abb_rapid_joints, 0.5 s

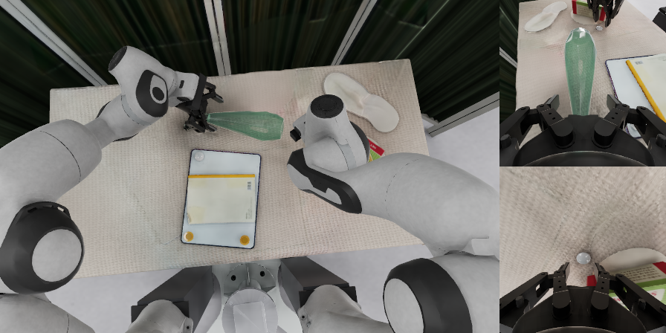R joints -27 18 27 -138 -23 138 -57, 431 -264 39, -23 -13 -97, 51 -86 0, 46. L joints 24 44 -38 -102 -17 130 67, 605 34 80, -19 -60 -78, -95 30 1, 85. Camera 278 -36 985, 17 -2 -98, -9 -100 0
T_ROB_R: MoveAbsJ [-27.1,17.6,26.6,-138.1,-23.5,138.3,-56.6], vmax, fine, tool0;
T_ROB_R: g_MoveTo 45.6;
T_ROB_L: MoveAbsJ [24.1,44.4,-37.5,-101.7,-16.9,130.0,67.4], vmax, fine, tool0;
T_ROB_L: g_MoveTo 84.8;

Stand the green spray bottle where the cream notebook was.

T_ROB_R: MoveAbsJ [-26.9,20.7,25.5,-137.6,-26.1,140.9,-55.0], vmax, fine, tool0;
T_ROB_R: g_MoveTo 45.8;
T_ROB_L: MoveAbsJ [19.5,49.6,-36.0,-101.6,-16.9,137.4,66.7], vmax, fine, tool0;
T_ROB_L: g_MoveTo 81.0;
